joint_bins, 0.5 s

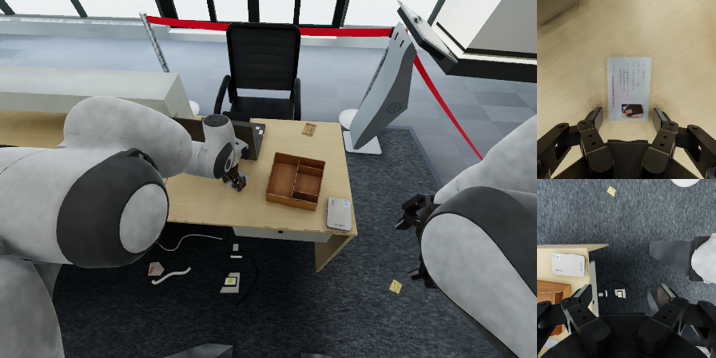R joints -1 -40 0 -155 -1 113 45, 326 -257 324, -2 -1 -100, -100 1 2, 85. L joints -4 43 -2 -104 3 146 -22, 638 183 15, 0 0 -100, -52 -86 0, 65. Camera 188 1 744, 55 4 -83, 8 -100 0

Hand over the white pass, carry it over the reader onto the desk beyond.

128 128 128 128 128 128 128 255 128 128 128 128 128 127 128 134
